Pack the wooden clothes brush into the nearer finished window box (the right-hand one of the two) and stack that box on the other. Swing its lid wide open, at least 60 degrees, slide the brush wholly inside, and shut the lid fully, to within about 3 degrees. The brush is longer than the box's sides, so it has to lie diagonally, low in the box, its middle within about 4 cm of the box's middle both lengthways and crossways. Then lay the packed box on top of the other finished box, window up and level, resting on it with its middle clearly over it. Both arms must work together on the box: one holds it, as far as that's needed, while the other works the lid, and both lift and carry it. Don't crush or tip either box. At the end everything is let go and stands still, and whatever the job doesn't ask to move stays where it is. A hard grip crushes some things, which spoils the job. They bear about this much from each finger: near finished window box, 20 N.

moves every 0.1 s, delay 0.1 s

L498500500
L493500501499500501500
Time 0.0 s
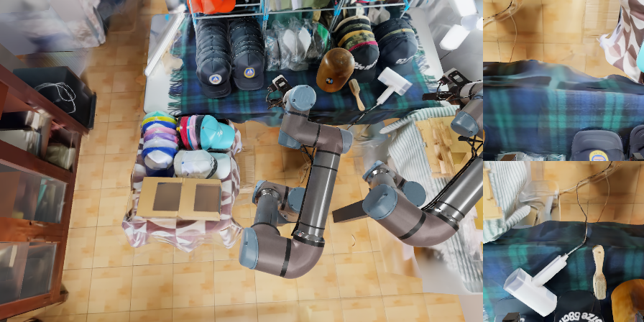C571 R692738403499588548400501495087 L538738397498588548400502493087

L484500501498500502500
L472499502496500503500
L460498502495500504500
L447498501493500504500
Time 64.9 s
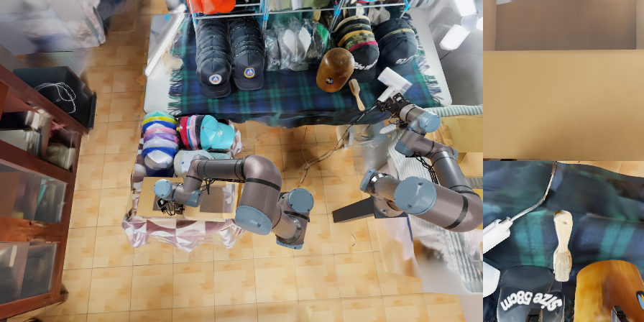C571 R668785427486567573402500482057 L418839310507600500495500400087

R504501499
R502501499
hold
hold
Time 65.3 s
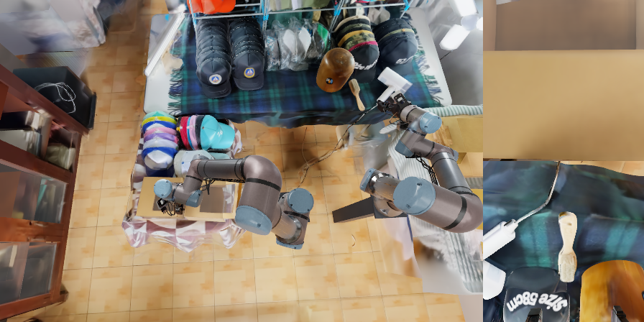C571 R670785427488567573401500483057 L418839310507600500495500400087

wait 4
R500501501
R501502504
R502505509502500500500
R504509515
R505513520504500500500
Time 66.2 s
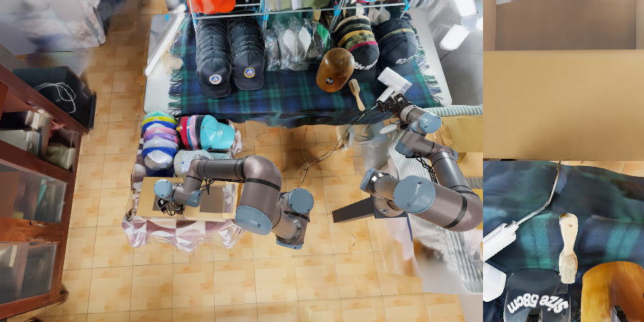C571 R670786427488567573401500484057 L418839310507600500495500400087

R506518524505500501500
R507523528506500501500
R507527529507500501500
R507532530507500501500
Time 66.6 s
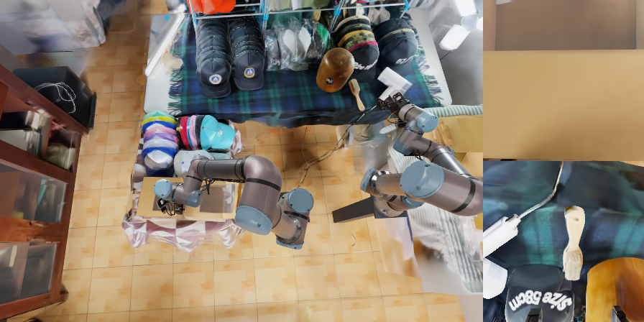C571 R672790433488564576401500484057 L418839310507600500495500400087

R505536529508500501500
R504539527508500502500
R501542523508500502500
R499544519509500502500
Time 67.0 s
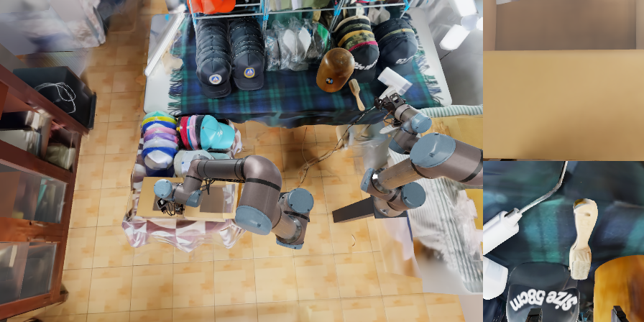C571 R673798440487559580401500484057 L418839310507600500495500400087

R497545514509500502500
R495544509509500501500
R493543504508500501500
R491541500508500501500
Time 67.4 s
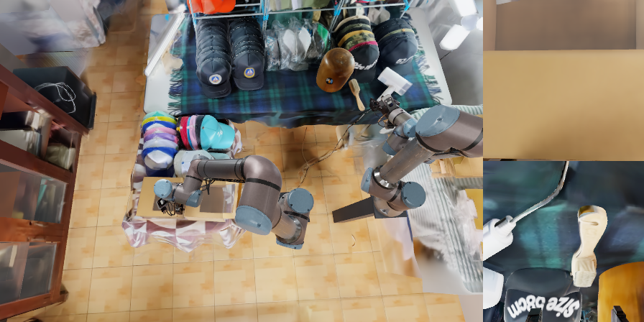C571 R673809444486553584401500484057 L418839310507600500495500400087

R489539496508500501500
R488536493507500502500
R488532491507500502500
R488527489506499502500
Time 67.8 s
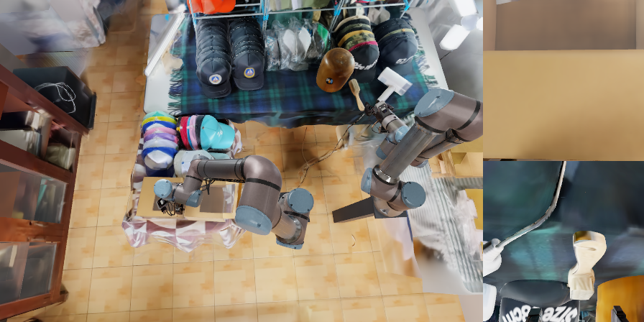C571 R671818444486547587401500484057 L418839310507600500495500400087

R489523489505499501500
R491518490504499501500
R493513492
R496508495
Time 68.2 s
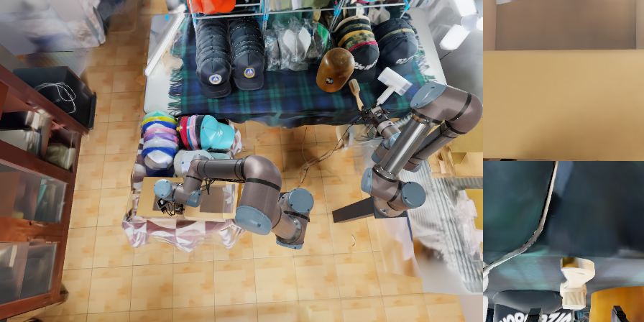C571 R668824441485543589401500483057 L418839310507600500495500400087

R498504497
R499502499
hold
hold
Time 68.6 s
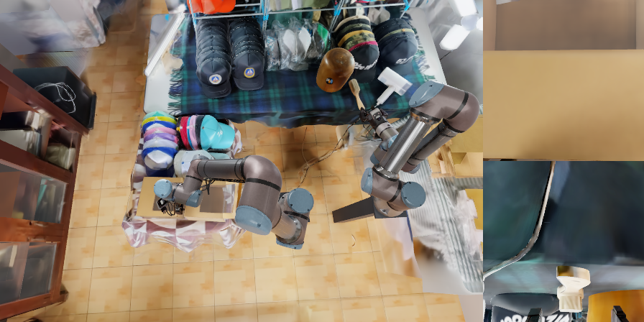C571 R668826440485542589401500483057 L418839310507600500495500400087

hold
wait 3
R499504503
R499507506
R498510508
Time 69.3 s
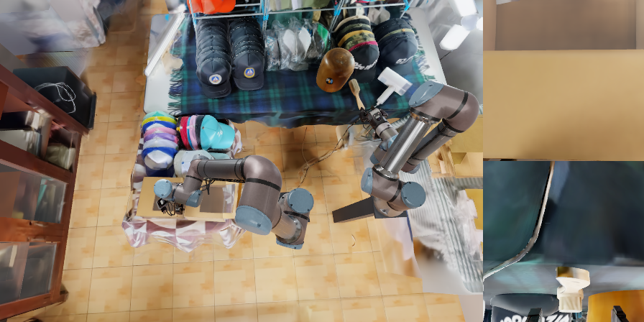C571 R668826440485542589401500483057 L418839310507600500495500400087

R498511509
R498511509500500500494
R498511509500500500494
R498510508500501500494
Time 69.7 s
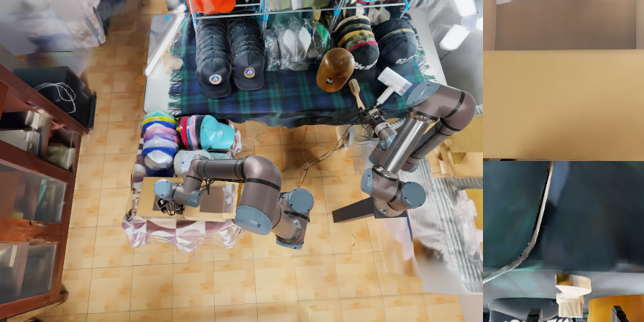C571 R667828442485542589401500483057 L418839310507600500495500400087

R498509507
R499509507
R499508506
R499507505
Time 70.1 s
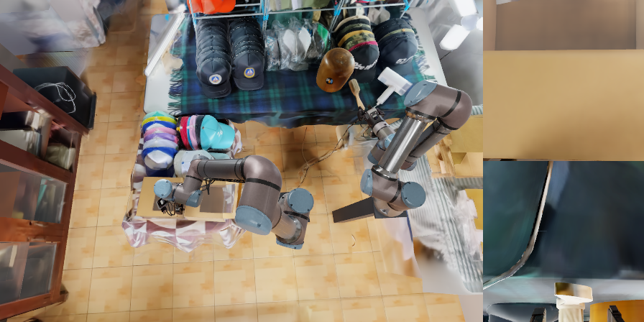C571 R667831444485542589401500484051 L418839310507600500495500400087

R499506504
R499505504
R499505503
R499505503
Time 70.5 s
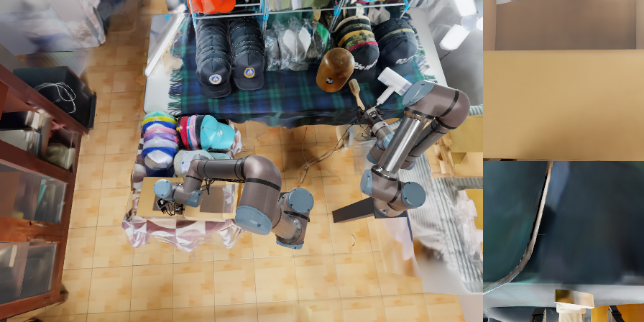C571 R667832445485542589401500484051 L418839310507600500495500400087

R499505503
R500505502
R500504502
R500503502
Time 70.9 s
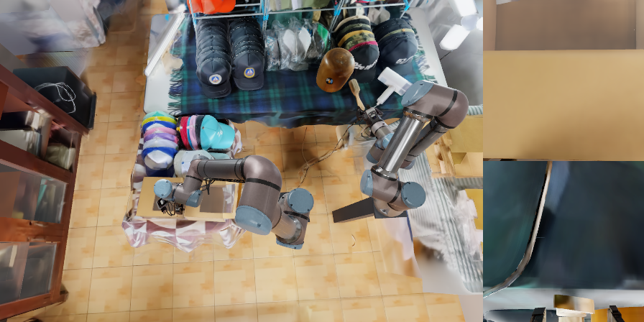C571 R666833446485542589401500484051 L418839310507600500495500400087

R500503502
R499503502
R499504501
R499504501
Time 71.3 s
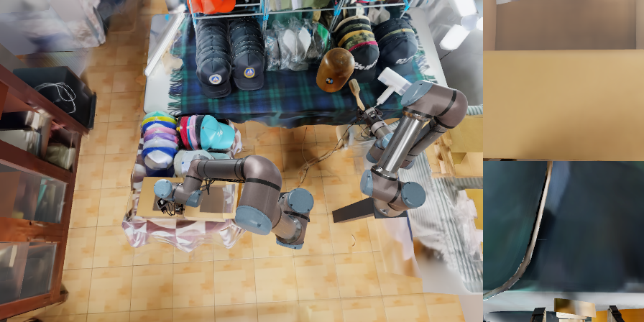C571 R666834447485542589401500484051 L418839310507600500495500400087

R500504501
R500504501
R500504502
R500504501
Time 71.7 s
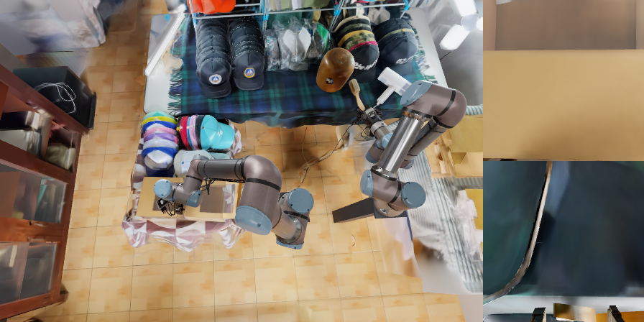C571 R666835447485542589401500484051 L418839310507600500495500400087

R500503501
hold
hold
hold
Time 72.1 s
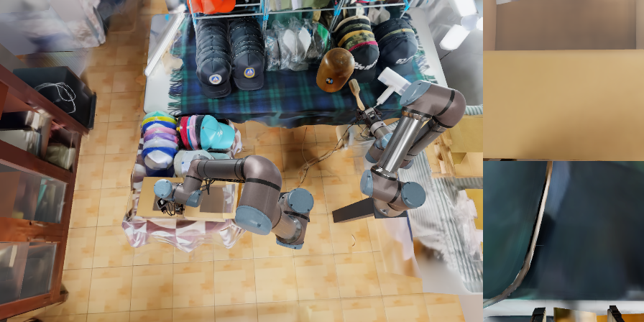C571 R666836447485542589401500484051 L418839310507600500495500400087

R499500500500500500460
R499500500500500500460
R500500500500500500460
hold
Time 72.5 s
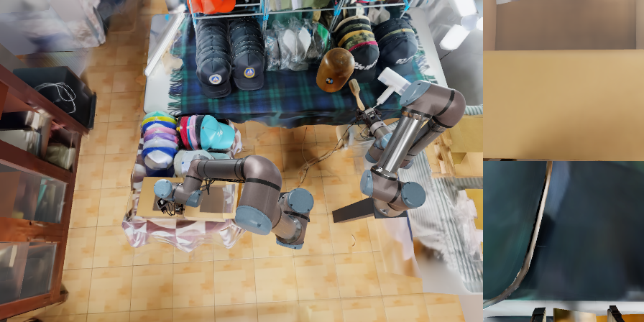C571 R666836447485542589401500484044 L418839310507600500495500400087

R500500500500500500463
R500500500500500500467
R500500500500500500467
R500500500500500500467
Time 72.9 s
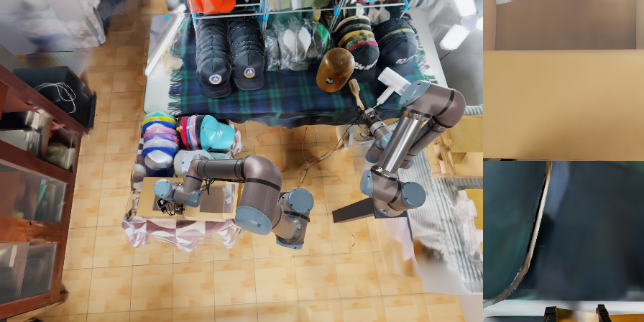C571 R666836447485542589401500484033 L418839310507600500495500400087

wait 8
R500482498
R500464497
R500445492
R500432488
R499424483
R498419479
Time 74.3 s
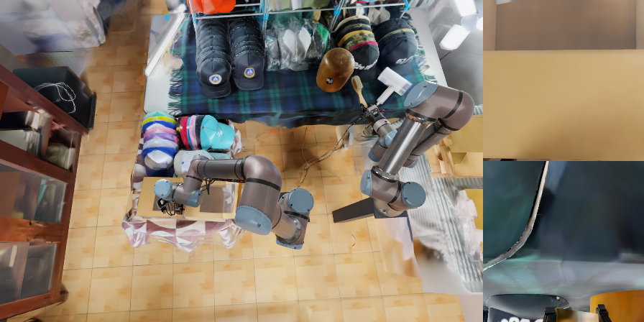C571 R666825446485542589401500484033 L418839310507600500495500400087

R497417477
R497415475
R497415475
R497415474
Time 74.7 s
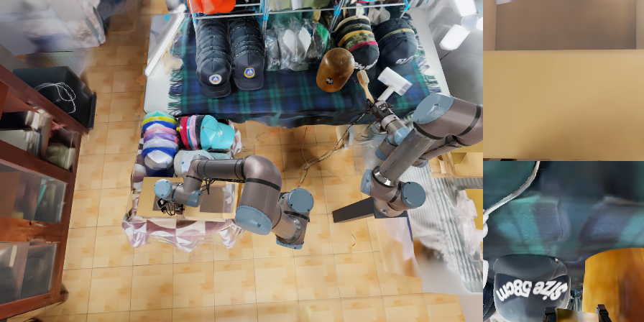C571 R666805441485542589401500484033 L418839310507600500495500400087

R497415474
R496415473
R496415473
R496415473
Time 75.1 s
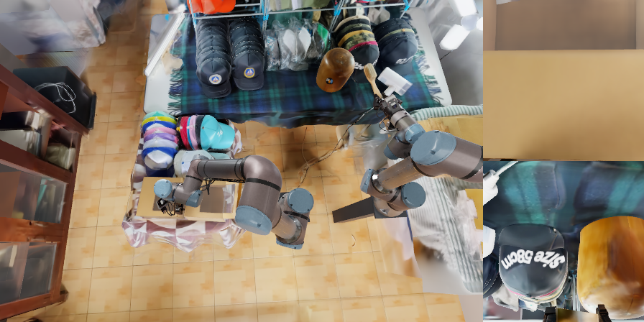C571 R665785435485542589401499484033 L418839310507600500495500400087

R497435479
R498455485
R499474491
R499487495
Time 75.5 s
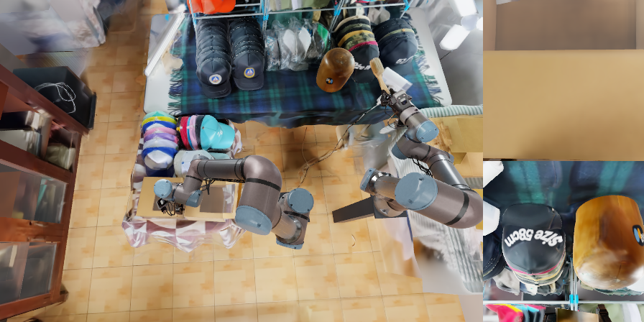C571 R665768430485542589401499484033 L418839310507600500495500400087

R500493498
R500497499
hold
hold
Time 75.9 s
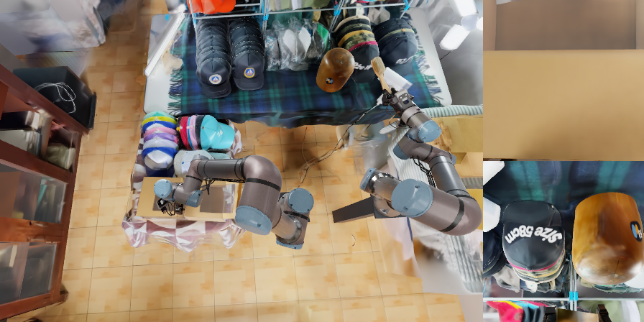C571 R665766429485542589401500484033 L418839310507600500495500400087

hold
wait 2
R496501502500498499490
R485504505499494499490
R467508509499488499490
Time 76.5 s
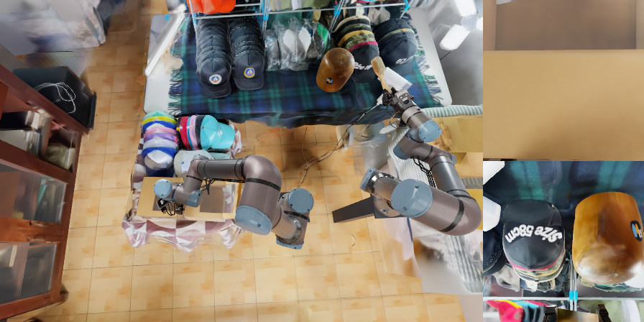C571 R665766430485542589401500484033 L418839310507600500495500400087

R444513514498480499490
R419520516498472499490
R394529516498465498490
R369539510498458498490
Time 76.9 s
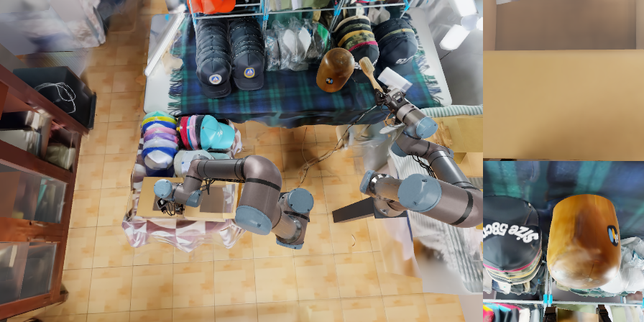C571 R653769433473544586405500470033 L418839310507600500495500400087

R392533505498466498490
R376542495498461498490
R360552482499457498490
R386544482499465499490
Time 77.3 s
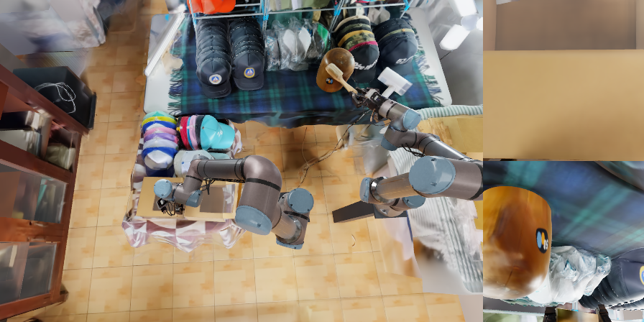C571 R625777435448546572419501441033 L418839310507600500495500400087

R366556465499459499490
R401543469499470500490
R380557450499464500490
R409545458500472500490
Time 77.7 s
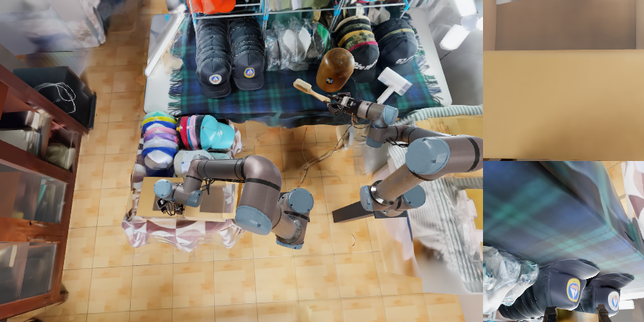C571 R595789429429547552441501419033 L418839310507600500495500400087

R388561435500465500490
R415548447500473500490
R396564421500466501490
R422550436500474501490
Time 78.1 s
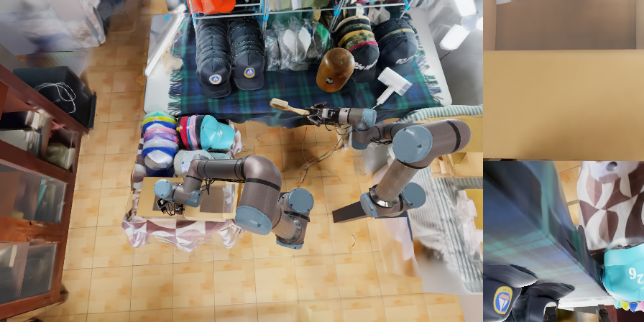C571 R571802417418547532464501407033 L418839310507600500495500400087

R407566409500467501490
R431551427500475501490
R421565401499469502490
R442550422499476501490
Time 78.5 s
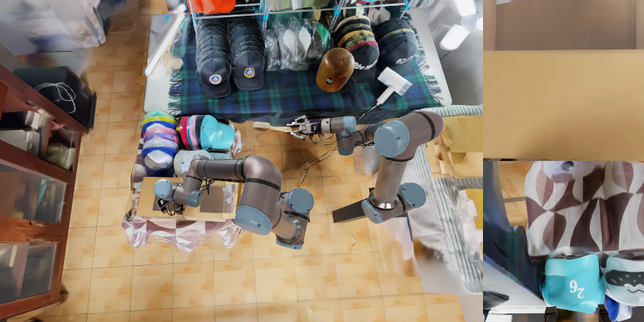C571 R550815399412546511488501401033 L418839310507600500495500400087

R437563398499471502490
R454548421499478501490
R453558401499474502490
R456563390499473502490
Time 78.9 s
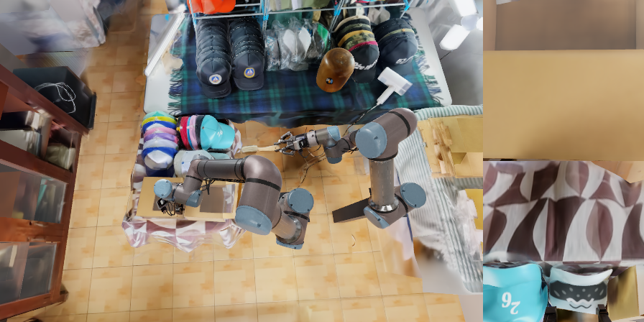C571 R536829378411545491510500400033 L418839310507600500495500400087

R467551410499478502490
R472551407499478502490
R479545417499481502490
R485536432500485501490
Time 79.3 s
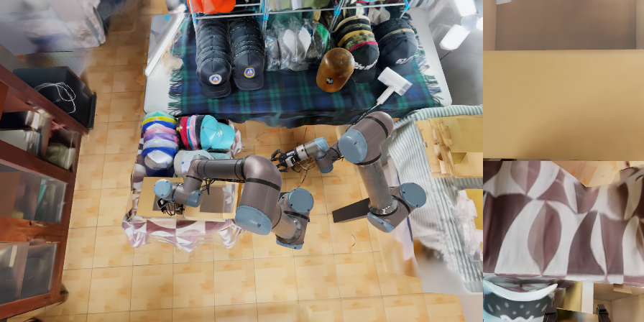C571 R526842355414543474529500404033 L418839310507600500495500400087

R490526452500489501490
R495516470500493501490
R497509484500496500490
R499504492
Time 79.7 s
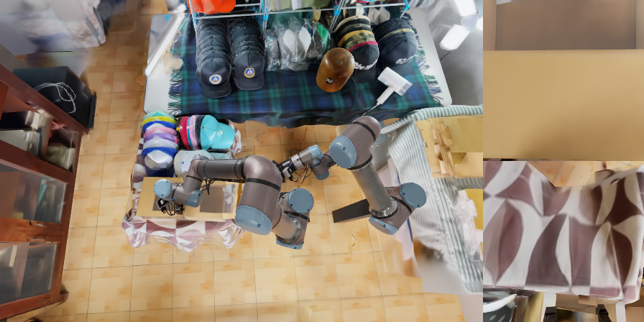C571 R523849342416542465539500408033 L418839310507600500495500400087

R500502496
R500501497
R500501498
hold
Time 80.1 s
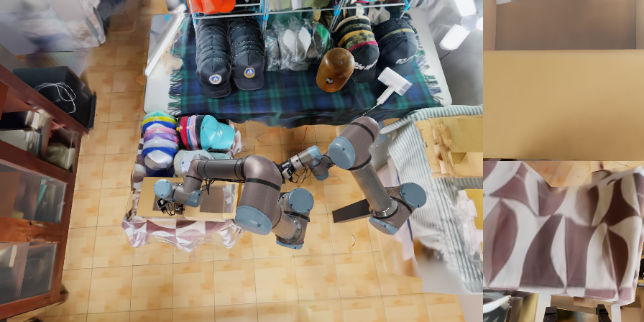C571 R523850341417542464540500408033 L418839310507600500495500400087

hold
R494502499
R476506497
R449511491501500499490
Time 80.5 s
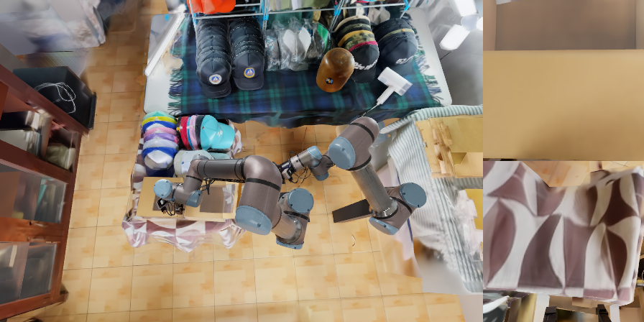C571 R523850340417543463540500408033 L418839310507600500495500400087

R420514482
R395514469
R380511454
R404506460
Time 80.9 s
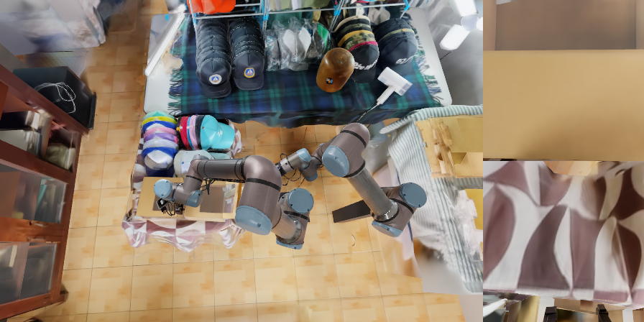C571 R506853336418544464541500409033 L418839310507600500495500400087

R406501452
R417496450499501501490
R432495455
R452495467
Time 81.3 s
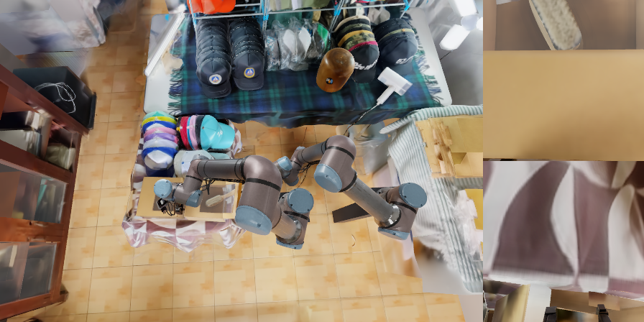C571 R483854325418544464540500409033 L418839310507600500495500400087

R471497479
R484498489
R492499495
R496500498
